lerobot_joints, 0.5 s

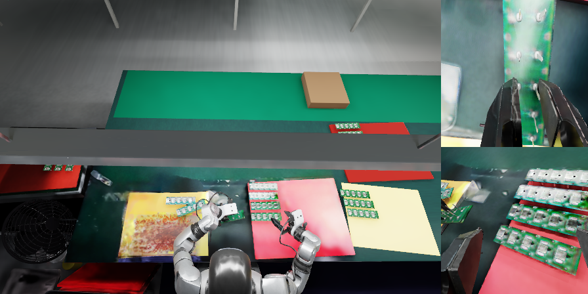R joints -9 -28 -36 -22 6 68 71, 267 -228 153, 67 55 -49, 44 -83 -34, 80. L joints -50 25 -40 -10 23 72 -78, 267 8 86, 2 -48 -88, -98 -20 9, 18. Camera 57 43 1172, 48 1 -88, 3 -100 1
{"right_j1.pos": -8.8, "right_j2.pos": -28.2, "right_j3.pos": -35.9, "right_j4.pos": -22.2, "right_j5.pos": 6.1, "right_j6.pos": 68.3, "right_j7.pos": 71.3, "right_grip.pos": 100, "left_j1.pos": -49.6, "left_j2.pos": 25.5, "left_j3.pos": -40.2, "left_j4.pos": -9.7, "left_j5.pos": 22.5, "left_j6.pos": 71.7, "left_j7.pos": -78.1, "left_grip.pos": 22}

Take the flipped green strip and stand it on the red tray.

{"right_j1.pos": -29.6, "right_j2.pos": -22.0, "right_j3.pos": -33.8, "right_j4.pos": -2.3, "right_j5.pos": 13.1, "right_j6.pos": 78.2, "right_j7.pos": 74.1, "right_grip.pos": 100, "left_j1.pos": -56.3, "left_j2.pos": 25.6, "left_j3.pos": -16.4, "left_j4.pos": 10.9, "left_j5.pos": -2.2, "left_j6.pos": 70.0, "left_j7.pos": -81.0, "left_grip.pos": 5}
